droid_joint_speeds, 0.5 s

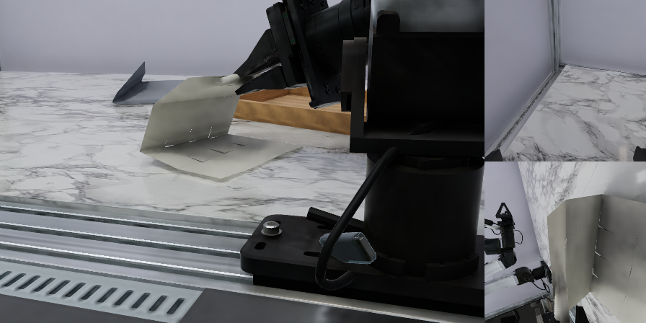R joints 7 69 14 7 -59 53, 205 -230 82, 24 89 -38, -19 -33 -92, 8. L joints -5 88 12 67 -22 -5, 357 434 127, 94 30 -14, 31 -95 1, 94. Camera -315 -401 161, 91 31 -29, 32 -95 -2

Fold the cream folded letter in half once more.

[-0.18, 0.14, 0.01, -0.20, -0.10, -0.36, 0.80, 0.00, 0.00, 0.00, 0.00, 0.00, 0.00, 0.00]
